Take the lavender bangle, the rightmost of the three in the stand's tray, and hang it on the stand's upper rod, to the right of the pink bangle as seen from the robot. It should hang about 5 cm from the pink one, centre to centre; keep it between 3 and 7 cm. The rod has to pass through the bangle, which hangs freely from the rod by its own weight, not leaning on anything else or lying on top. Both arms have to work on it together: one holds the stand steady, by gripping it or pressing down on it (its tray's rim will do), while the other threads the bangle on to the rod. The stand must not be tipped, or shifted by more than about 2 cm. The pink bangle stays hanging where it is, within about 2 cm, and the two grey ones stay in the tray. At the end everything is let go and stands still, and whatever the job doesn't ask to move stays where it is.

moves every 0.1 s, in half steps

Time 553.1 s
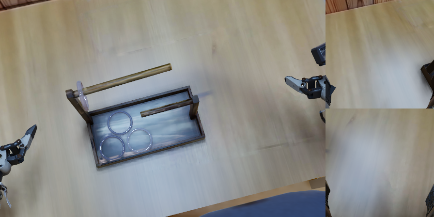C574 R586706336465558573589498545121e603701217 L417702302505527596600501494121e455697175

R470500497497496504479 L512512492498510502460
R440500495495490507479 L523526484496520501460
R422498494494486509487 L524534480494522501460
R454496498497492504500 L512522488496512501460e462486475
R452496497497492504500 L514522488496512501460e454482471
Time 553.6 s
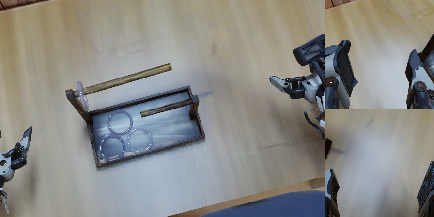C574 R574706334457559568586503551101e601701219 L421706299518530594598502481054e449695172

R436498494495490507500e504498513 L528532481493520503460
R422498494494488509500e505498517 L528536479491522502460
R458500498497492504500 L517520487496514499474e455478480
R456498498497492504500 L516520489496514499490e445472478
R440498495495490505500 L526534480491520502500
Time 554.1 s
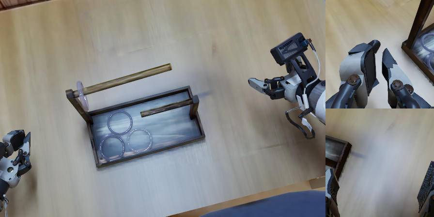C574 R560706333449560562581510557101e601701223 L427712295532534588594502465002e438690167

R422498492494488509500 L529538477491522502500
R422498494494488509500e500498524 L526534478494522501500e447470490
R422498494492486509500e503496527 L526534480493522503500e436462492
R432498494495486505500 L526536478491522502500
R456498498497492504500 L519524485496514501500
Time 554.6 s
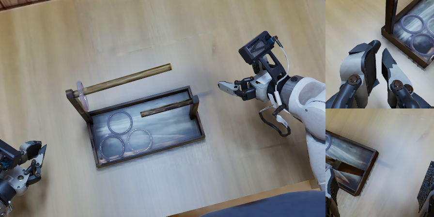C574 R542706331439559553574518565101e599701228 L434720290547539579586501448001e427684166

R462498497497494504500 L512518490498510502500e461472501
R464498497497494504500e505496515 L512516490498512502500e451464503
R462498497497494506500e509494516 L513522486493512503500
R474500499 L512516490496510501500
R478500498498496502500 L509508496498508500500e466474506
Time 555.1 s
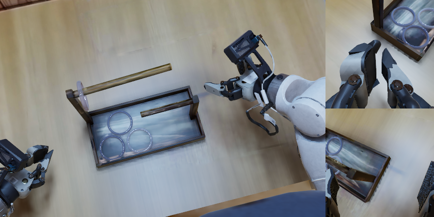C574 R534706331435558549570522567101e599700231 L436723288554541574581501441001e421679167

R482498499 L505508497e460466507
R484498499 L505510493498506502500
R484500499500498502500e512494510 L507510493498506500500
R484500499e516494511 L505506497498504500500e476478508
R490502500498496500500 L505506497498504502500e470472509
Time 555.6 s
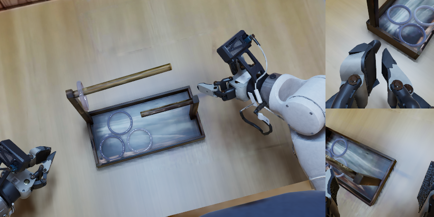C574 R530706330433558547569524568101e600700233 L438725287556542571578500438001e414673169

R490498500 L505506495
R496498501 L502502498
hold
hold
hold
R489506472499502494472
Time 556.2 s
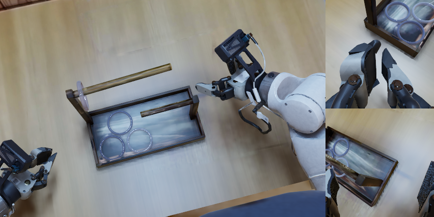C574 R529706330434559546569524568096e599700233 L438725287557543570578500437001e412671169

R478510445498504487472
R468510431496500487483
R468512431496500489500
R470514431496502487500e516500481
R470516433494500487500e518498489
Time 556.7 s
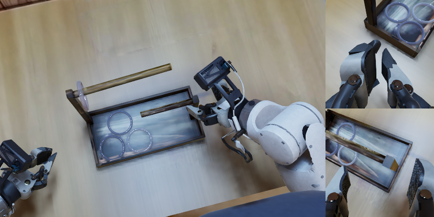C574 R523709314443568546574518565074e600701227 L438725287557543570578500437001e412671169

R469522437497498485500
R465526439496500487500
R460526440494500489500
R458532450494500489500e494500511
R455540457492500486500e490498519
